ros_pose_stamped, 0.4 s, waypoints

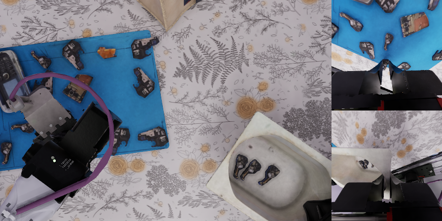R 135 -271 131, 41 1 -91, -55 -79 -26, 12. L 234 162 31, 23 24 -94, 61 -79 -5, 17. Camera 307 1 849, -1 -1 -100, 0 -100 1
right_pose: {position: {x: 0.1348, y: -0.2711, z: 0.1305}, orientation: {x: -0.926, y: 0.314, z: -0.198, w: 0.072}}
right_gripper: {position: 0.0116}
left_pose: {position: {x: 0.2342, y: 0.1624, z: 0.0308}, orientation: {x: -0.933, y: -0.317, z: -0.151, w: 0.077}}
left_gripper: {position: 0.0169}

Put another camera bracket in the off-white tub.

right_pose: {position: {x: 0.1349, y: -0.2711, z: 0.1306}, orientation: {x: -0.925, y: 0.315, z: -0.199, w: 0.072}}
right_gripper: {position: 0.0000}
left_pose: {position: {x: 0.2297, y: 0.1336, z: 0.1853}, orientation: {x: -0.945, y: -0.283, z: -0.163, w: -0.035}}
left_gripper: {position: 0.0000}
